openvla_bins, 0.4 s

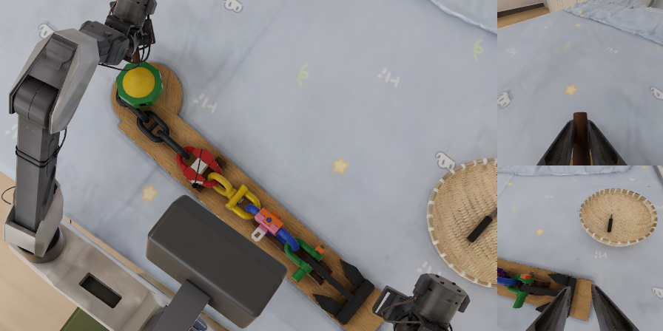R 276 238 971, 16 -12 98, 88 46 -8, 27. L -252 -293 1171, -8 -36 93, 99 -16 2, 16. Camera 1190, 0 -18 -98

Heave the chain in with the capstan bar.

128 128 128 128 128 128 73 151 128 128 129 136 176 0
